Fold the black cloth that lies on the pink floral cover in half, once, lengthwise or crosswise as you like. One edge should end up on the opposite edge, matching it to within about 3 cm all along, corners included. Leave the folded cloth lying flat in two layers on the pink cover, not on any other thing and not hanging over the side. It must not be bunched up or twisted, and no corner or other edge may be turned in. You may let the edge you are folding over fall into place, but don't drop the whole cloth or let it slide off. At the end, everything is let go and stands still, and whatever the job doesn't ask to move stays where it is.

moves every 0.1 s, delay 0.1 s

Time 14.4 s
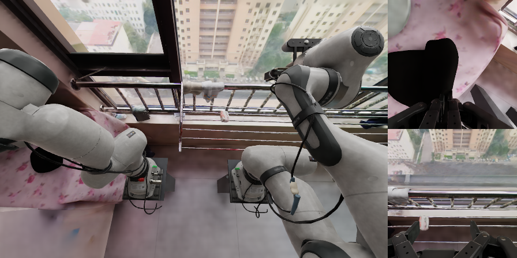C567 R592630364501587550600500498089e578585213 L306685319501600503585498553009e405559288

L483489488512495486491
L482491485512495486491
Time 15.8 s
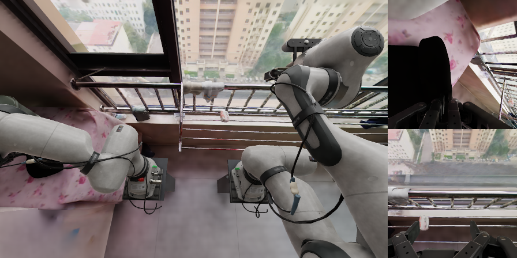C567 R592630364501587550600500498089e578585213 L280688296548574546559433546009e356598282

L490511497502500498491
L490513494503499498491
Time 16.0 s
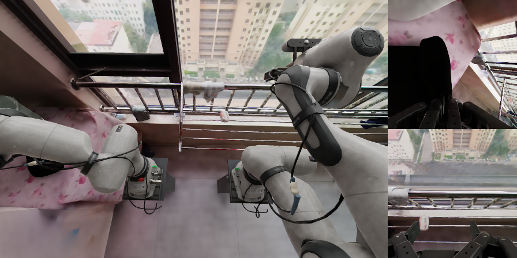C567 R592630364501587550600500498089e578585213 L279690295550573546558432545009e354602281

L492509496
L493507499
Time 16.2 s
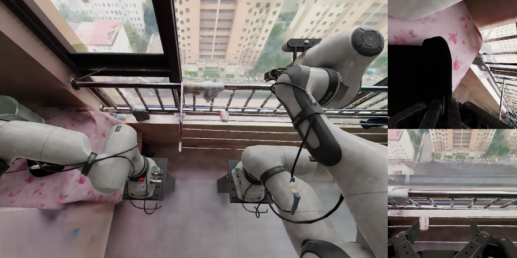C567 R592630364501587550600500498089e578585213 L276692293550572548557431544009e352607279

L494509498
L494505498
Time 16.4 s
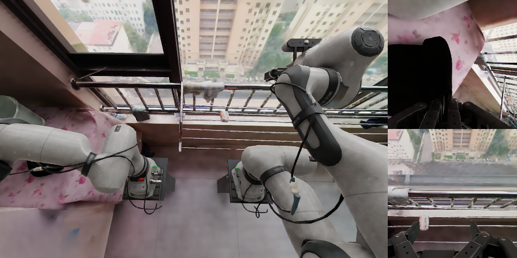C567 R592630364501587550600500498089e578585213 L276694292550572548557431544009e351610278

L495504498
L495504499
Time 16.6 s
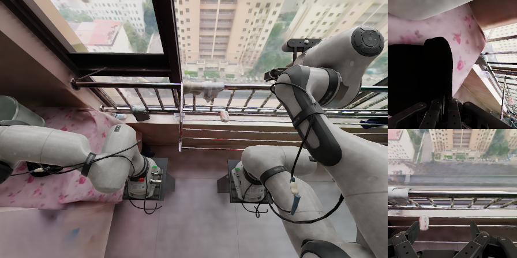C567 R592630364501587550600500498089e578585213 L274695291550572548557431544009e350612277

L495503499e496514495
L494503497
